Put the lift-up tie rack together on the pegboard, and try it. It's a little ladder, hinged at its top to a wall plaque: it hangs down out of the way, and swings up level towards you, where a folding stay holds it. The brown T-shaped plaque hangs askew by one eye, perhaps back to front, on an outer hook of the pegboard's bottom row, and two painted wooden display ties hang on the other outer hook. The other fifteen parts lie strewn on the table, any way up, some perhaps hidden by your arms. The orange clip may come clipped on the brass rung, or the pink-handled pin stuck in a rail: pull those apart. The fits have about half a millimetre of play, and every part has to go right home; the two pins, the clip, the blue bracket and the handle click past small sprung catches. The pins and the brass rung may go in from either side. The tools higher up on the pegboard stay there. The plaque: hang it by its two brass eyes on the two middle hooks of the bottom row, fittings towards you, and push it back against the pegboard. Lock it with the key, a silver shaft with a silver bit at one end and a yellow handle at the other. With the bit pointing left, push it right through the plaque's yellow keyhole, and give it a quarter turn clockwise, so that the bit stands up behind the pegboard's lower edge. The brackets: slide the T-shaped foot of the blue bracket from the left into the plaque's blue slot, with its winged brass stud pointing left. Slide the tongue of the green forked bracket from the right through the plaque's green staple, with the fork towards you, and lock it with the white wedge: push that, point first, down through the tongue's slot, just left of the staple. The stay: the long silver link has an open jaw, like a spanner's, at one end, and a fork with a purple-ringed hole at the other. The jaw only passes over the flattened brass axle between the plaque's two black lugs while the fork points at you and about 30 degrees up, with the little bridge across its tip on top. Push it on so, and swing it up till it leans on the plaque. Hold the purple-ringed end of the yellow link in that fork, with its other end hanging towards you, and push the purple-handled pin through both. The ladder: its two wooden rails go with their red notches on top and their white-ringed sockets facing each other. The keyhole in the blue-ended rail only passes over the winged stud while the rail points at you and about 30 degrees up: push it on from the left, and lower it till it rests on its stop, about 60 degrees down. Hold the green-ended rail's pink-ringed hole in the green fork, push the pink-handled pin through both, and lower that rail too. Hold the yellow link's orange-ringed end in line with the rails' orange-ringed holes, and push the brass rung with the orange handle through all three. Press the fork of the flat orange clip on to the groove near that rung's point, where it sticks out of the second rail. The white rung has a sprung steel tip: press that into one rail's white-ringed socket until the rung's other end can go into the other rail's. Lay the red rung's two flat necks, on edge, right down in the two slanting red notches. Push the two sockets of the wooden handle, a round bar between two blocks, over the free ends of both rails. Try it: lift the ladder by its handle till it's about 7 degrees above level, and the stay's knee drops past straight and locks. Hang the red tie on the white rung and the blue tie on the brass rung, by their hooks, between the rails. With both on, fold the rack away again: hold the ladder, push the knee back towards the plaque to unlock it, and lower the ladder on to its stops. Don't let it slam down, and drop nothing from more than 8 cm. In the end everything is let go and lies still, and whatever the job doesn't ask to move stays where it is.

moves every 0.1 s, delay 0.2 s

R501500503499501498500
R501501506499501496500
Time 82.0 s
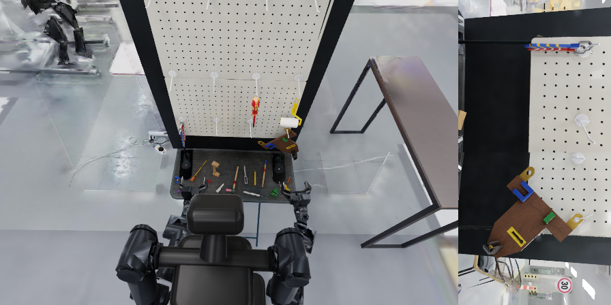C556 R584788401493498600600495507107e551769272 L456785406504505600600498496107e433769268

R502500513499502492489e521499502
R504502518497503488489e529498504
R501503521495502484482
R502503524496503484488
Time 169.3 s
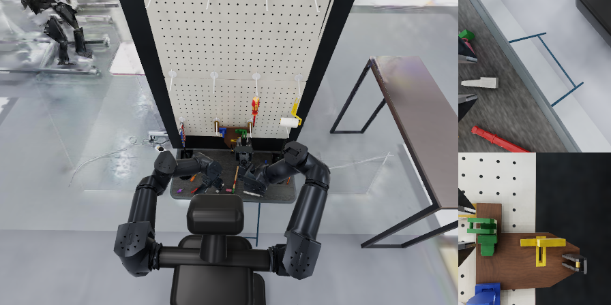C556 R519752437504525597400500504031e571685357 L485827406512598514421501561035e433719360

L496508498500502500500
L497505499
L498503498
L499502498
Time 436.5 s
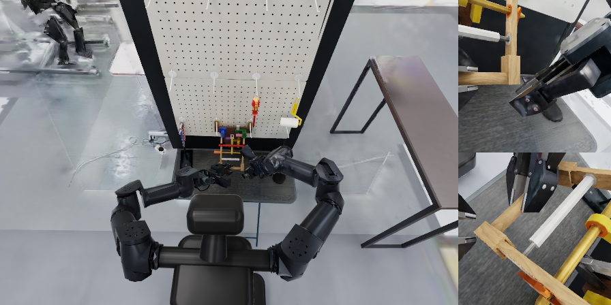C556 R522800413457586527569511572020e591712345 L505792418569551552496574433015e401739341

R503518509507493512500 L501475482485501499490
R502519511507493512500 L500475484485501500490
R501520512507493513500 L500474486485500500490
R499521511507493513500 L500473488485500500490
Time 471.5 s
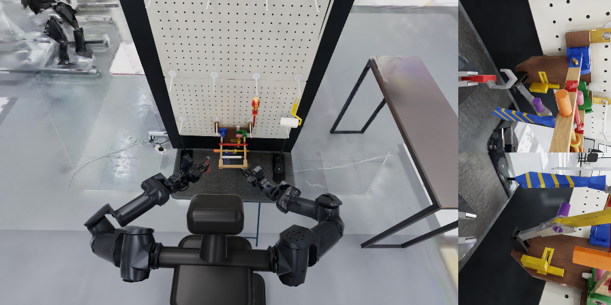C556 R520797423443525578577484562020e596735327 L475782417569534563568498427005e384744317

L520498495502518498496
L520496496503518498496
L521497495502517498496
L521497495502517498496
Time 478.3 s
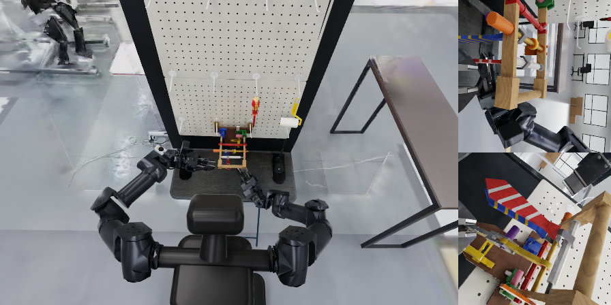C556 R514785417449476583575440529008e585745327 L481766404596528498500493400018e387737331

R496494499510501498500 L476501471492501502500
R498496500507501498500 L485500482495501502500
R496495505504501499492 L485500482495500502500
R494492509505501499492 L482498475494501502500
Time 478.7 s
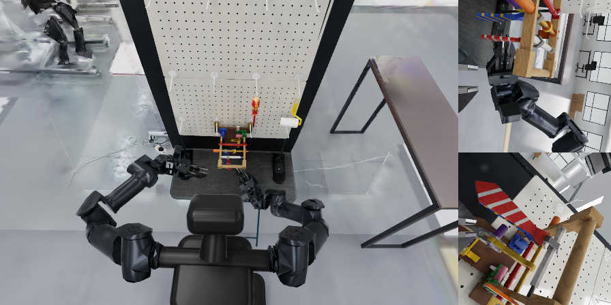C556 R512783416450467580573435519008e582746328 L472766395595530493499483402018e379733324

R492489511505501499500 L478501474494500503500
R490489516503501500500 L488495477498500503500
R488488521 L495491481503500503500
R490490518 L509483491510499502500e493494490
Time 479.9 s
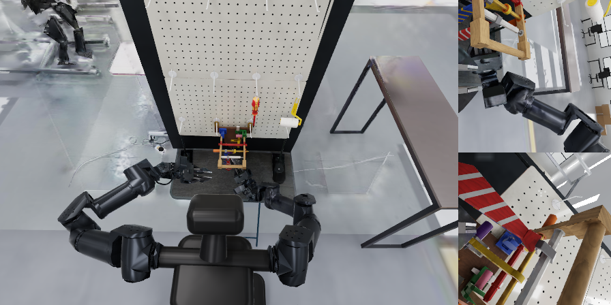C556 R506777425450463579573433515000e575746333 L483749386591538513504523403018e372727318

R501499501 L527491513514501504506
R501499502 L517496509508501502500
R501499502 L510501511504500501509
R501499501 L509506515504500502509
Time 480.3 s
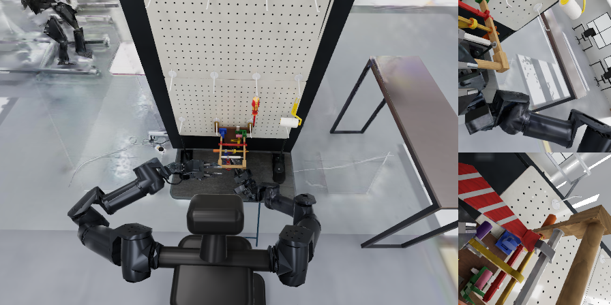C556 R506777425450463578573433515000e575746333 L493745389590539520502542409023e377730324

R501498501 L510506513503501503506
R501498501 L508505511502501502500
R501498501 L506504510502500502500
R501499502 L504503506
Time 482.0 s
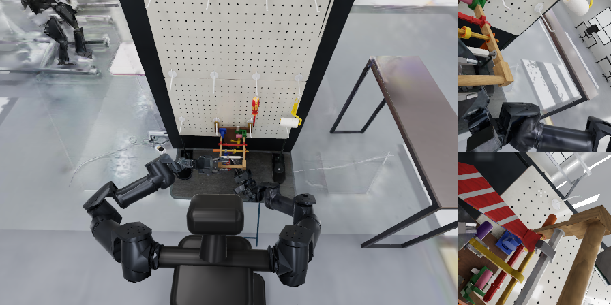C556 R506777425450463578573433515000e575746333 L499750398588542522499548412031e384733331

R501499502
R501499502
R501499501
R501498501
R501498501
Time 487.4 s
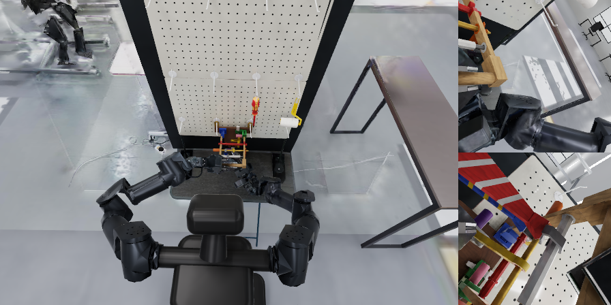C556 R507773432450463578573433514000e573744336 L508754401587544521498545411015e393737337

R500498503 L501509499505500499490
R500498503 L500511499505500500490
R500499502 L499511499504500500490
L500510499504500500490
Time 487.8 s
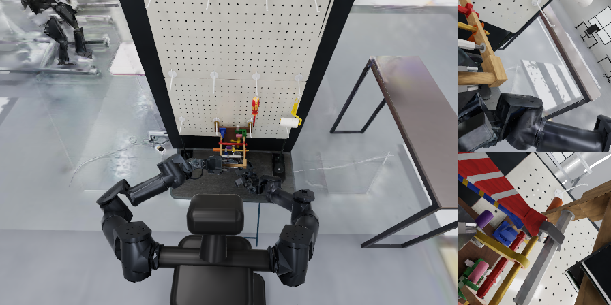C556 R507772433450463578573433514000e573744337 L509756401587543524498551414015e393737336

L500509499503500500490
L500508499503500500490
L500508499504500500490
L500507499
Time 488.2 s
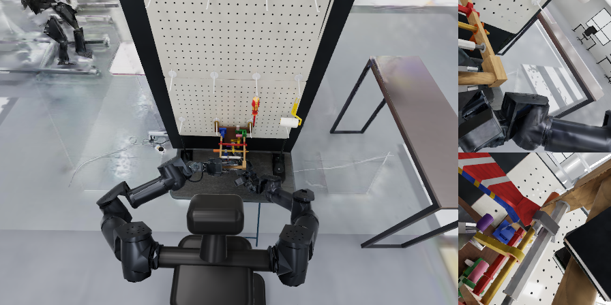C556 R507772433450463578573433514000e573744337 L509759401588541526498556417015e392738334

L500505499
L501502499
L501502499
L501501499
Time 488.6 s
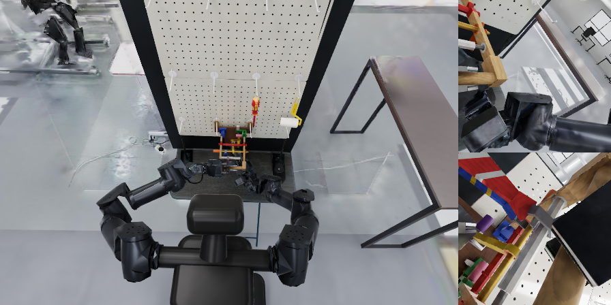C556 R507772433450463578573433514000e573744337 L509760401587541527498558418015e392739334

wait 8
R501502496
R502504492
R507511483
R509517476
R512521470499500499514
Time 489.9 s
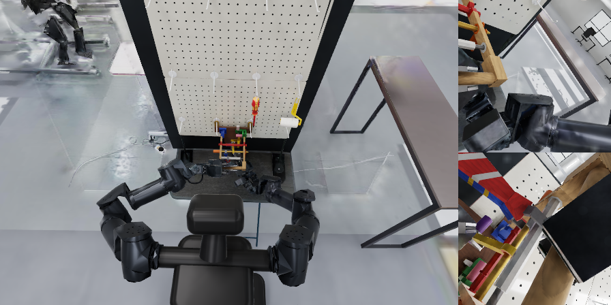C556 R508772431451462578573433514000e575744335 L509761401587540527499558418015e392739334

R514521468499500499506
R512516477
R511514480499500500504
R511512478500500500507
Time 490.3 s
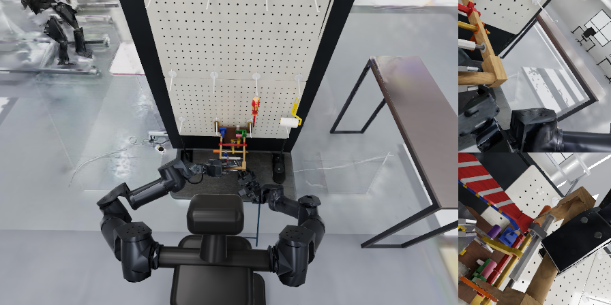C556 R512779420450463578573433514004e580745330 L509761401587540527499558418015e392739334

R513512480498500500520
R513509487496500501517
R517504492492501504515e517500485 L500503500502500500490
R520502492488500506507e521497482 L500505500504500500490
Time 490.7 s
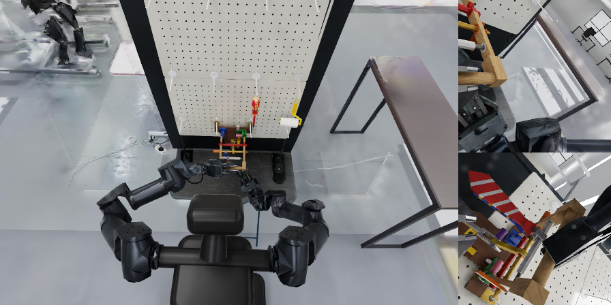C556 R516782413451464579573434515023e585745326 L509761401587540527499558418015e392739334

R526500493485501508500 L499513502507500500490
R528500494484501509500 L498520504510500500490
R527499493483500509500 L498526507513499500490
R527499493483500508500 L498528509515499500490
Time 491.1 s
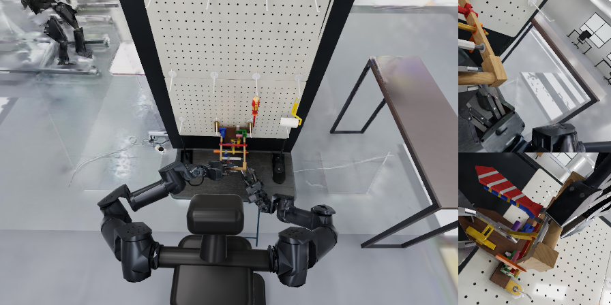C556 R525782411455476586580447528029e594743320 L509764401588536531498567425015e392741332

R527499492484501508500 L498528510515499500490
R527499492484501508500 L498528512515499501490
R525499492484500508500 L498527514515499501490
R524499493486500507500 L498526515515499500490
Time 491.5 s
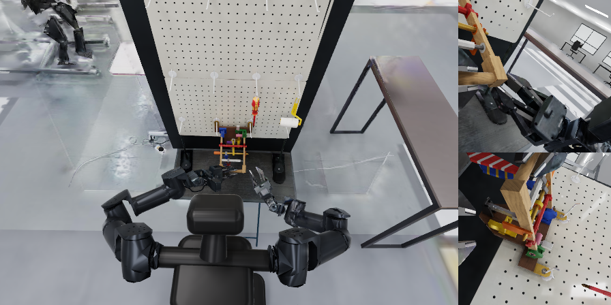C556 R535782409457492590586466538029e603736315 L509775405588528539499582443015e395744331

R517498495491500505500 L498524517515499500490
R511498497494500503500 L498524518515499500490
R505499498497500502500 L498522519516500500490
R503499499 L498522521516500501490
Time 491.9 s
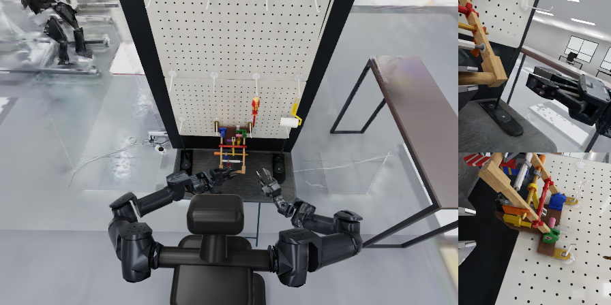C556 R542782408457503590588480542029e609731311 L509784410588517544500593464015e401747333

L498520523515499501490
L499517522514499501490
L498511515508499501490
L498508514507499501490
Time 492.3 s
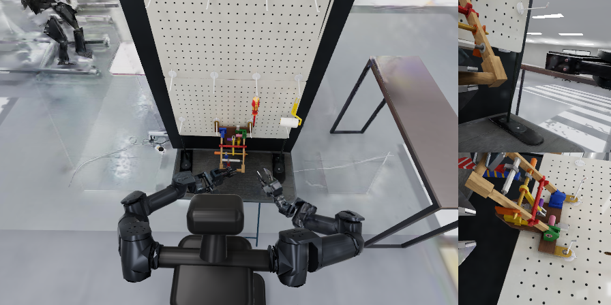C556 R542782408457503590589481542029e609730310 L510792418588506547500599487015e411748337

L499507514509500500490
L499507513508500500490
L498506512506499501490
L498505511505499501490
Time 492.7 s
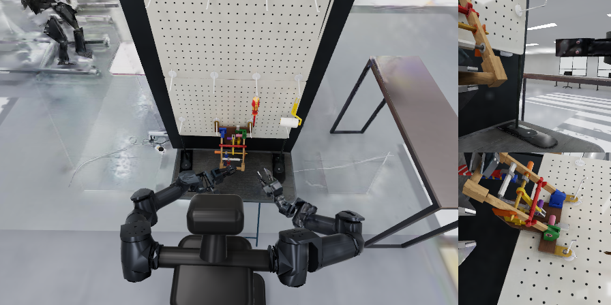C556 R542782407458503590589481542029e609730310 L510795421588501547501600496015e418748340

L499503510505499501490
L499502507503499501490
L498502507503500500490
L498503508504500500490
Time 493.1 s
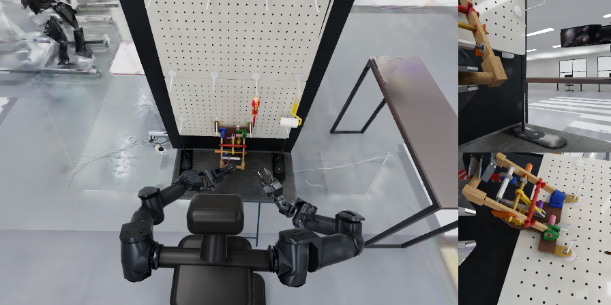C556 R542782407458503590589481542029e609730310 L510797424588498548500600503015e425747342

L499502507503499501490
L499501505
L498501505502499501490
L498500504
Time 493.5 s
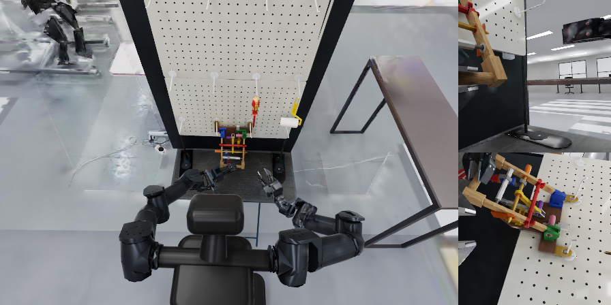C556 R542782407458503590589481542029e609730310 L510798426588496547501600507015e430747343

L498500504
L498499503
L498499503
L498499503
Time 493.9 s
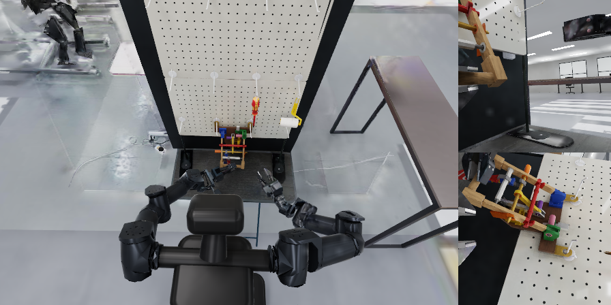C556 R542782407458503590589481542029e609730310 L510798426588496547500600508015e431747344

L498499503
L498499503
L498499503
L498498503
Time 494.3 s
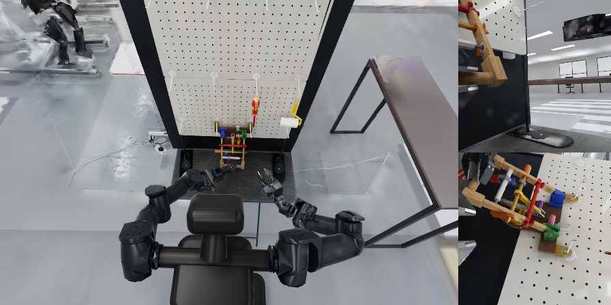C556 R542782407458503590589481542029e609730310 L510798426588496547500600508015e431747344

L498498503
L498499503
L498499503
L498499503
L498498503
L499498503
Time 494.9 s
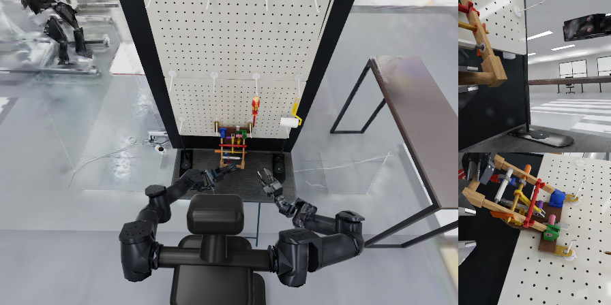C556 R542782407458503590589481542029e609730310 L510798426588496547500600508015e431746344

L499498503500500500514
L498499503500500500506
L498499503
L498500502
L498500502
L498500502
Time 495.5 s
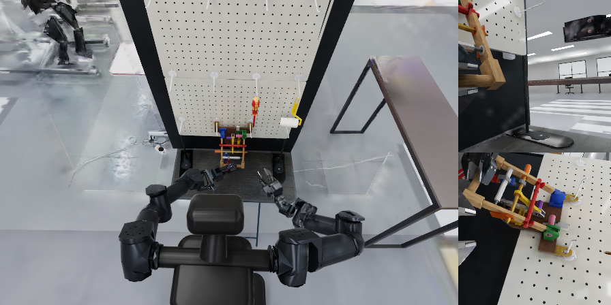C556 R542782407458503590589481542029e609730310 L510798427588496547501600508021e432746344

L498500502501499500511
L499499502501499500511
L499500501500500501508
L498501501
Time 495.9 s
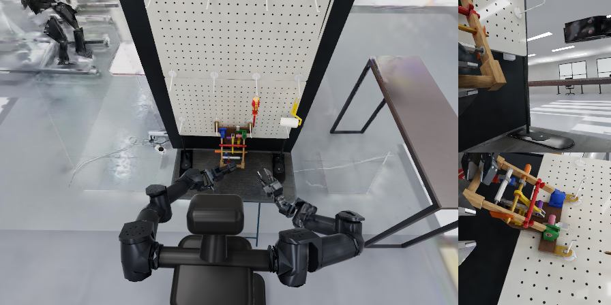C556 R542782407458503590589481542029e609730310 L510797427588495548501600509029e432746344

L496502502
L497501502
L499500502
L497500499
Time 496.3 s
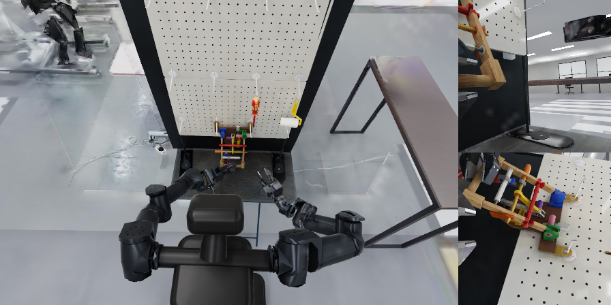C556 R542782407458503590589481542029e609730310 L510798427588496547501600508031e431746344

L494500496
L488501488
L484501482
L481500474
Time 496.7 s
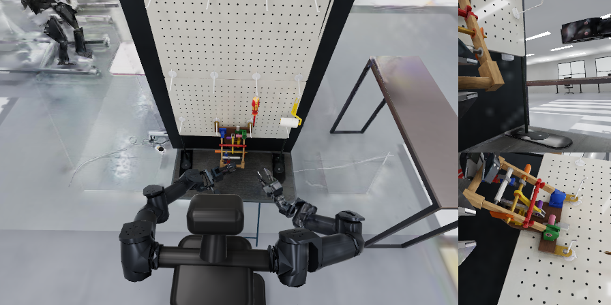C556 R542782407458503590589481542029e609730310 L508797424588496547500600509031e425747342

L482498473
L487499479
L490498484
L490497486
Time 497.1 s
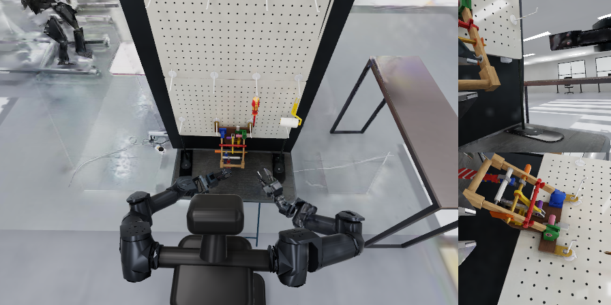C556 R542782407458503590589481542029e609730310 L502797415588496547500600508031e410749336

L489498487
L491499489
L493500492
L494500495
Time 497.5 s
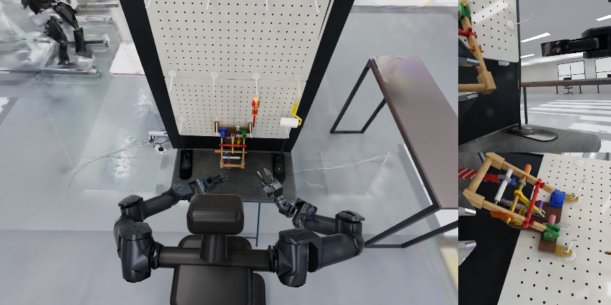C556 R542782407458503590589481542029e609730310 L499795409588495547501600508031e404749332

L494500496
L494500496
L493500495
L494500495
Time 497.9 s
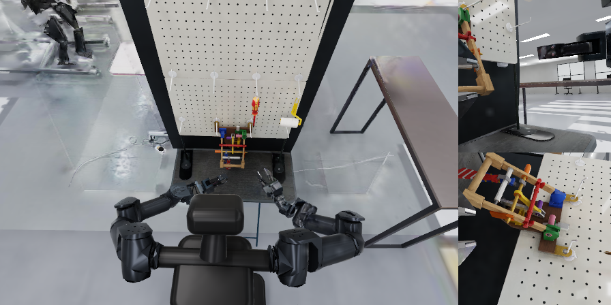C556 R542782407458503590589481542029e609730310 L498795406588495547501600508031e401749330

L495501498
L497501501
L497501502
L497501502
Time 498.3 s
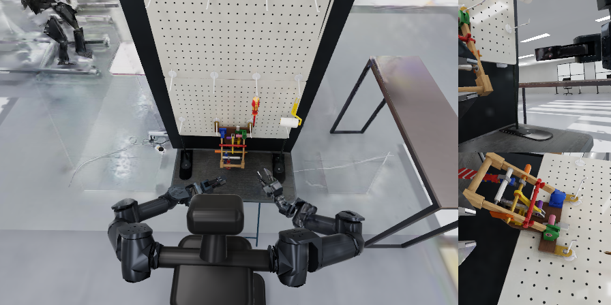C556 R542782407458503590589481542029e609730310 L497795405588495547501600508031e399749329

L498501501
L498501501
L498501501
hold
hold
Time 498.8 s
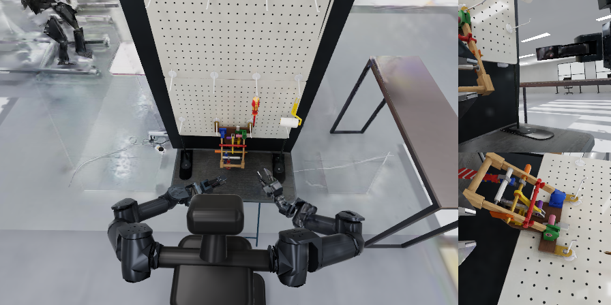C556 R542782407458503590589481542029e609730310 L496795405588496547500600508031e399749329

hold
hold
hold
hold
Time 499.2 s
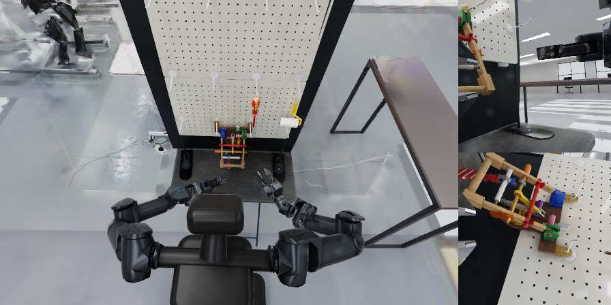C556 R542782407458503590589481542029e609730310 L496795405588496547500600508031e399749329

hold
hold
hold
hold
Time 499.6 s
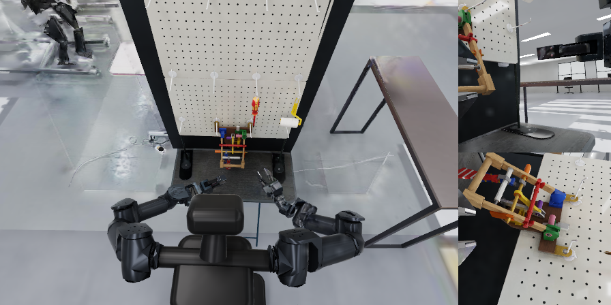C556 R542782407458503590589481542029e609730310 L496795405588496547500600508031e399749329

hold
hold
hold
hold
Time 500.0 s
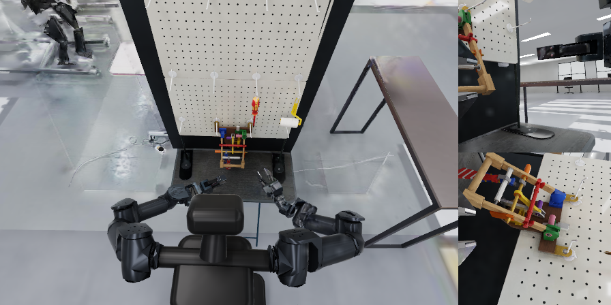C556 R542782407458503590589481542029e609730310 L496795405588496547500600508031e399749329

done
